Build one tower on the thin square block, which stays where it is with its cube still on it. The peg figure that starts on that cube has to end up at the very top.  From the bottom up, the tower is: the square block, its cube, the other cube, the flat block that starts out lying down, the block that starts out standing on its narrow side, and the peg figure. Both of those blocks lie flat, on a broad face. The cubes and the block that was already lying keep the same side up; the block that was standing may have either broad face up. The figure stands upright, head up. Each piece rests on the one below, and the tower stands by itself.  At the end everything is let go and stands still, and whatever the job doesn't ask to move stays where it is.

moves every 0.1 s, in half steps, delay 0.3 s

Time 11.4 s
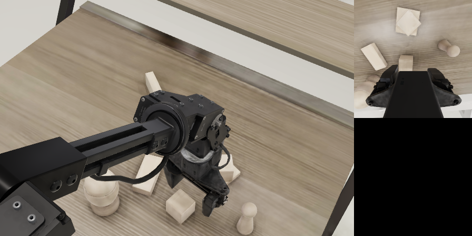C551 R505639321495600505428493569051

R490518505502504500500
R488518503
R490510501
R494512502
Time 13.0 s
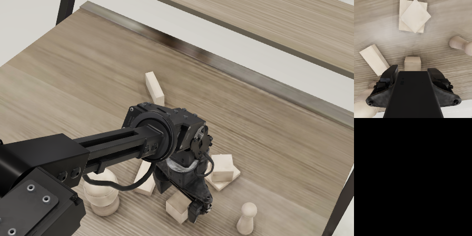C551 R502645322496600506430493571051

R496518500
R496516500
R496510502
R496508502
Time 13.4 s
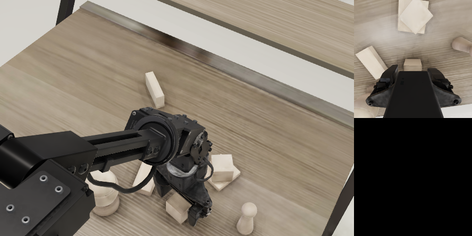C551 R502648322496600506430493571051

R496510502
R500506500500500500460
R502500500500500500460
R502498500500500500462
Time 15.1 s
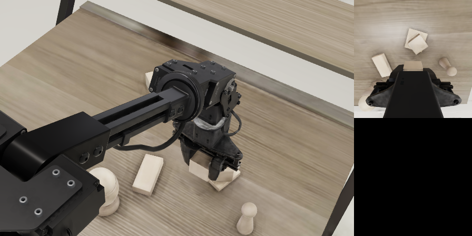C551 R511635332495600505418493557030

R515514509
R510518503
R508518503500498498490
R506510502
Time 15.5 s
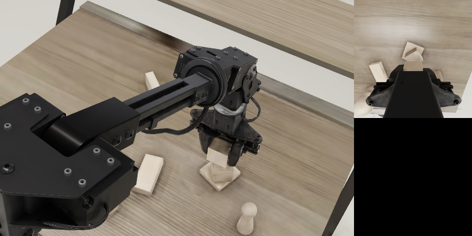C551 R517635336494600504414493551030

R502510498
R502512498
R502514496
R498506498
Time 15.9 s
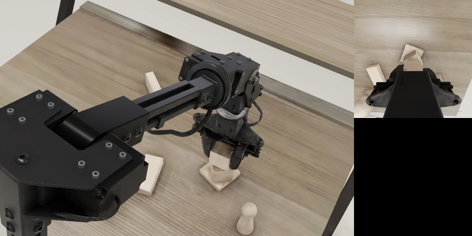C551 R518638337494600503414493551030

R498498502500498500490
R500496502
hold
hold
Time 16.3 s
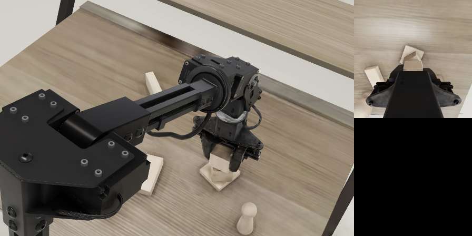C551 R518640337494600504414493551030

hold
R500504500
R502510498
R502514496
R502512496
R500510496
R502508498
R502510498
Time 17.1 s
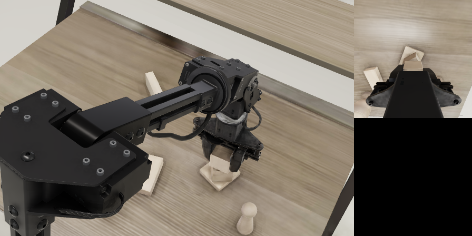C551 R518641337495600504413493550030

R502512498
R502514496
R500500500
R500500500
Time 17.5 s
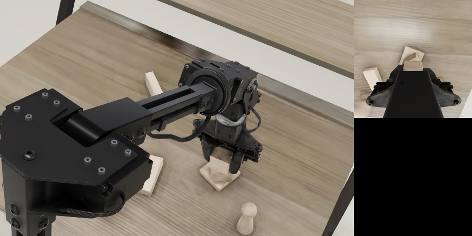C551 R518641337495600504413493550030

R500504496
hold
R500504498500500500523
R500504498500500500523
R500502498500500500519
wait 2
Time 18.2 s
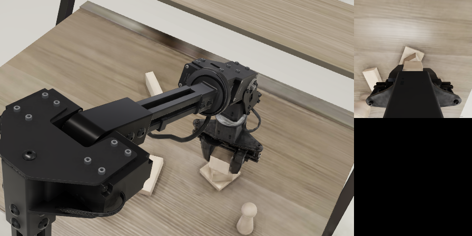C551 R518641337495600505413493550040

hold
R504484496
R508464497
R498432502500496498500
R489406507502492498500
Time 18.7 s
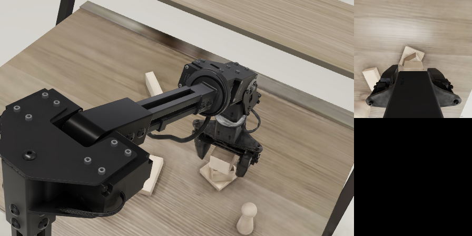C551 R518642337495600504413493549051

R461438509504490498500
R439482506504492498500
R434502504502492500500
R438514504502492500500
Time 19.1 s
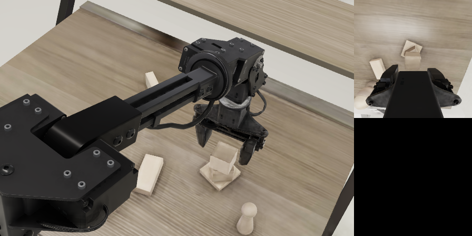C551 R517630336494600503412493548051

R438526504504492500500
R438532504502490500500
R442536504502492502500
R448538502500492502500
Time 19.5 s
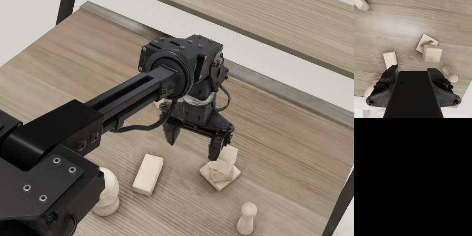C551 R506632337494600503409493541051

R456534501500494502500
R468530502500496502500
R476530502500496502500
R478526501
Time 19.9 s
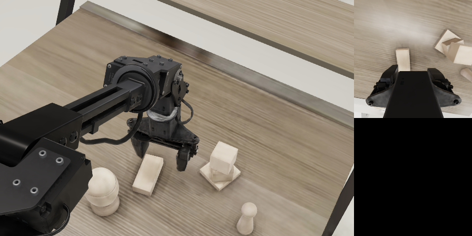C551 R496639337494600503407493535051

R484522501
R488520501
R492520501
R494512502
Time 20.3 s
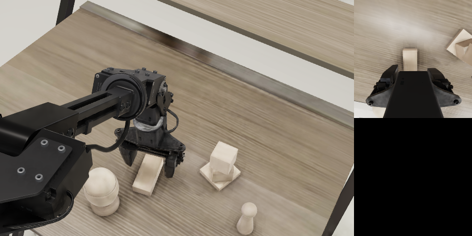C551 R492644337494600503406493532051

R494510502
R494514502
R494510500
R496502502500500500500
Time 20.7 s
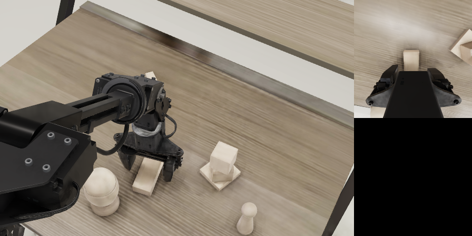C551 R492647337494600503406493532051

R500496504
R500496502
hold
hold
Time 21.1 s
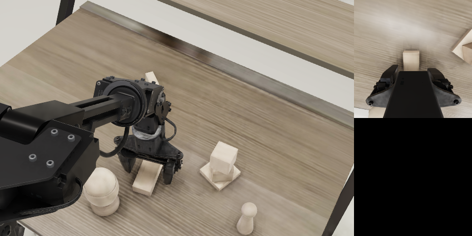C551 R491648337494600503406493532051

hold
R496508502
R494514500
R494514500
R494516500
R496518500
R496512498
R496508498
R496508500
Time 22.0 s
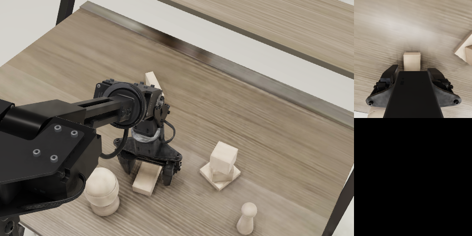C551 R491651338494600504406493532051

R500504502500500500460
R504500500500500500460
R502500500500500500462
R500500500500502500473
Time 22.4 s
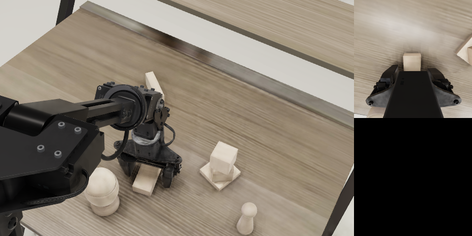C551 R491652337494600504406493532045

R500500500500500500473
R500502500500500500473
R498484504
R496464506502500502490
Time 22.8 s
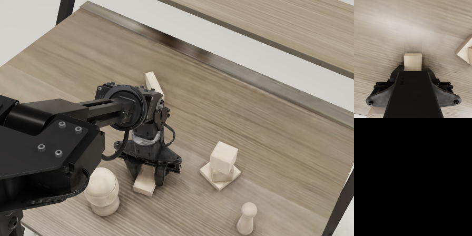C551 R491652337494600504406493532028

R498446502502480502490
R502430506504460500490
R514430505504452498490
R524436502504448498490
R536444498502448500490
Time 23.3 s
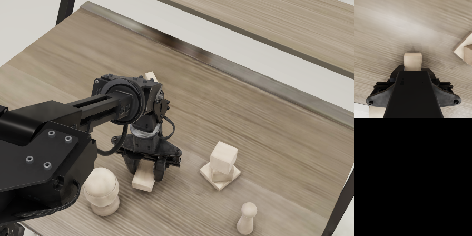C551 R491646337493600501403493523028

R544452499502448500490
R552464500502450498490
R556474498500450500490
R560480498498448500490
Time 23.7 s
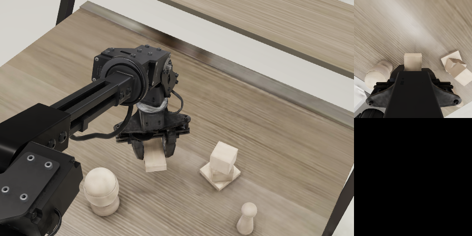C551 R496634339492600499402492480028

R560484498498448500490
R560492498498448502490
R562496498500448502490
R556506500500456500490
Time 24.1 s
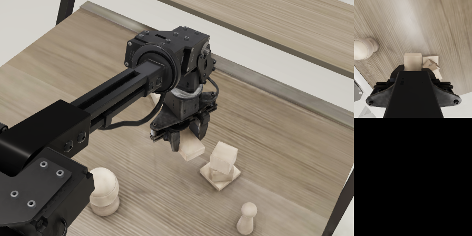C551 R506628341493600497419492442028

R548516499500466498490
R526526498500480500490
R513532493498494502490
R504526494
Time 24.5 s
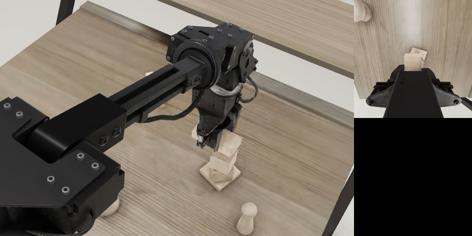C551 R517628342494600495445492417028

R502522496
R500508502
R498500504
hold
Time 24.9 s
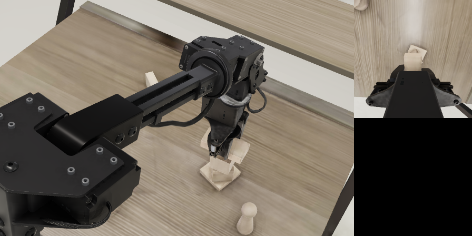C551 R519632342494600495450492414028

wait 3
R502506498
R502512496
R502514496
R502512496
R502510498
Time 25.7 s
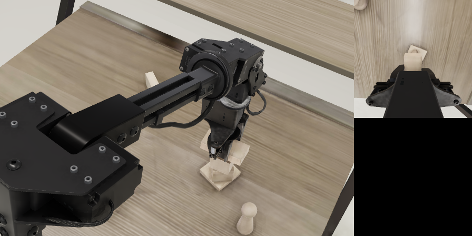C551 R519633342494600494450492414028

R502508498
R502510498
R502510498
R502512498
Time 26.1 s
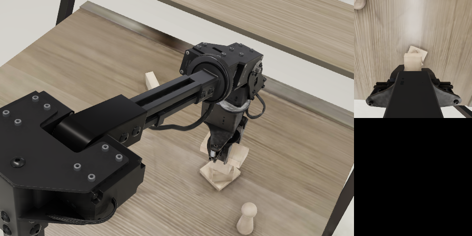C551 R519635342494600494450492414028

R500500500
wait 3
R500502498500500500525
R500502498500500500525
R500502500500500500521
R502502500500500500505
